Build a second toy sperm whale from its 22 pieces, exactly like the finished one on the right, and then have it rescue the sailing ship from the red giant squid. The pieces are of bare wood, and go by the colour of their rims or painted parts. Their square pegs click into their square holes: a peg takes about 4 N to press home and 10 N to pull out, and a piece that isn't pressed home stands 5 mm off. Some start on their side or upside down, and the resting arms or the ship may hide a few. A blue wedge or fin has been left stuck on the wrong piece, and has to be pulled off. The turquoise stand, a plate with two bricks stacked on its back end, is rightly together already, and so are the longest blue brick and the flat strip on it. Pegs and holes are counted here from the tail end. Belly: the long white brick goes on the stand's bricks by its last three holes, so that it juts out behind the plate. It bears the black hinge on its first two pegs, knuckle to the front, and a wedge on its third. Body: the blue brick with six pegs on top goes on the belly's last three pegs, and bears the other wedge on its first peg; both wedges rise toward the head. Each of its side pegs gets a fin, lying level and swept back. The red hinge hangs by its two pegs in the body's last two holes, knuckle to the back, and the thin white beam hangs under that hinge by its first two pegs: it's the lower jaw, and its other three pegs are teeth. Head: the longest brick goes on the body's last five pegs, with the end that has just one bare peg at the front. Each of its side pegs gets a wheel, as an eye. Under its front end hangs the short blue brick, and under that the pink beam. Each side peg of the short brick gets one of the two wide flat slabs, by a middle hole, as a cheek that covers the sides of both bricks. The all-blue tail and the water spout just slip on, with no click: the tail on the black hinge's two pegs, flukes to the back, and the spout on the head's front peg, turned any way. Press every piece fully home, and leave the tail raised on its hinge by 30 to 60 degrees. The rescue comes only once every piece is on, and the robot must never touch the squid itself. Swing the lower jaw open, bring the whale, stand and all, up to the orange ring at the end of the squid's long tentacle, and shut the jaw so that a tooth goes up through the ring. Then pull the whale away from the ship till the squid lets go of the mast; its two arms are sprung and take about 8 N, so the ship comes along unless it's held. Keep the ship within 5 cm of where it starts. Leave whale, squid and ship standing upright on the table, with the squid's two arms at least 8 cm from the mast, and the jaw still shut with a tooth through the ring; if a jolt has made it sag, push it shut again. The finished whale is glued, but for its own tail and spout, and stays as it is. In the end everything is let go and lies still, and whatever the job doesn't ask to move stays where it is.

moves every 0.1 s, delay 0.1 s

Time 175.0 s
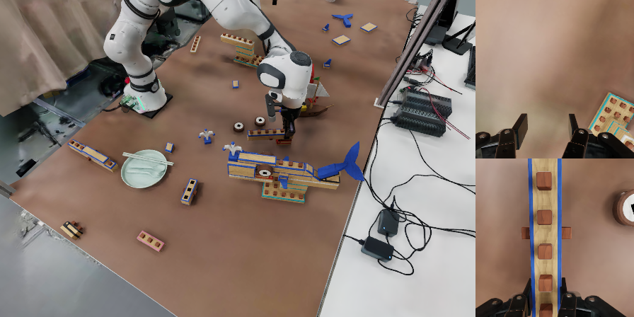C555 R546712428500600499494501600032e453586476 L543665618500600501498501400052e521555727

R497502502
R497502502
R497502502
R497501501
R497501499
R497501499
R496501499
R495501499
R494502499
R494502499
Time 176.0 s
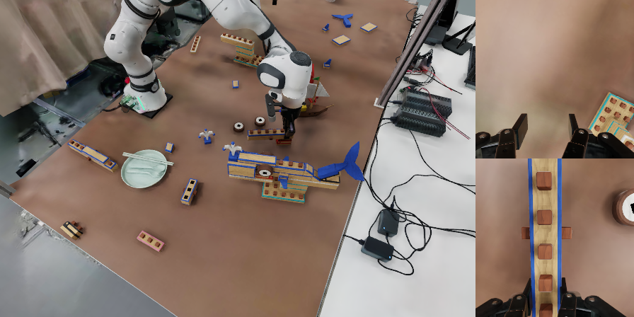C555 R546712428500600499494501600032e453586477 L543665618500600501498501400052e521555727

R494502499
R494502499
R494502499
R494502499
R494502499
R494502499
R494502499
R496492499
R498483499
R498483499
R498483499
R499485499
R499486499
R499489499
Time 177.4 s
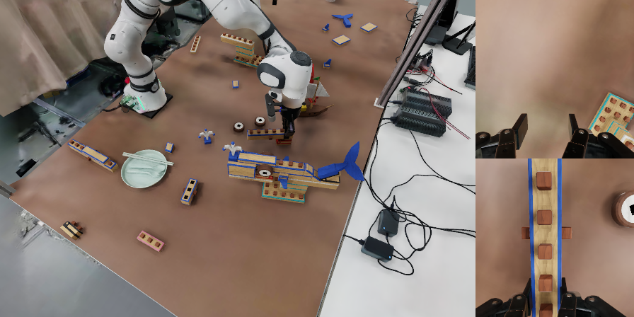C555 R545711428500600499494501600032e453585477 L543665618500600501498501400052e521555727

R499492499
R499493500
R499495500e500499504
R499495500e500499504
R499495499
R499496499
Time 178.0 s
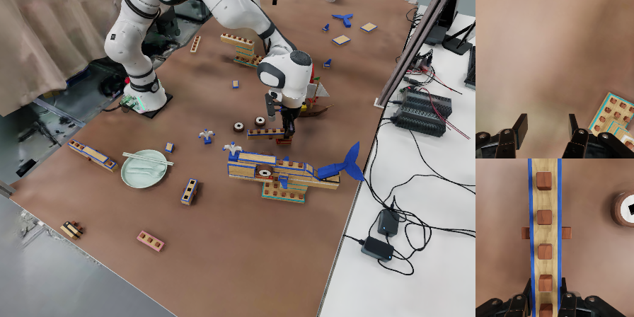C555 R545711428500600499494501600032e453585477 L543665618500600501498501400052e521555727

R499496499
R499497498
R499497498
R499497499
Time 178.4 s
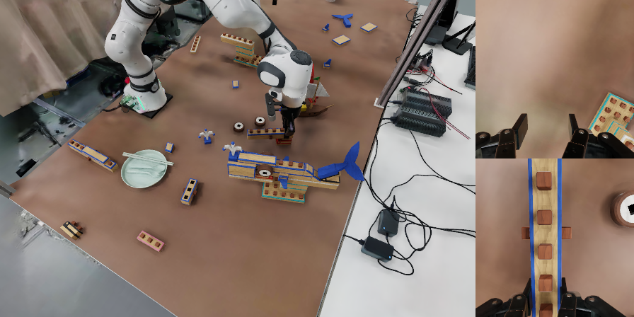C555 R545711428500600499494501600032e453585478 L543665618500600501498501400052e521555727

R500497500
R500497501
R501497501
R501497501
R501497500
R501497500
R500497500
R500497500
hold
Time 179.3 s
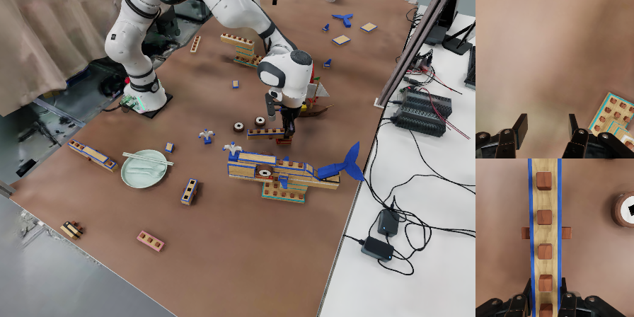C555 R545710427500600499494501600032e453585478 L543665618500600501498501400052e521555727

hold
hold
hold
hold
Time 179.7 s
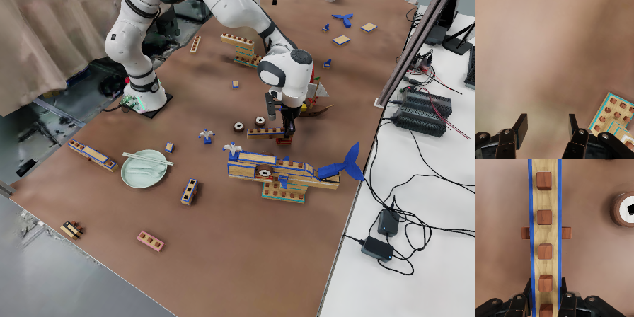C555 R545710428500600499494501600032e453585478 L543665618500600501498501400052e521555727

R499504500
R499507500
R499509500
R499509500
R499509500
R499509499
R500509499
R500508499
R501506499
R502504499
R503502499
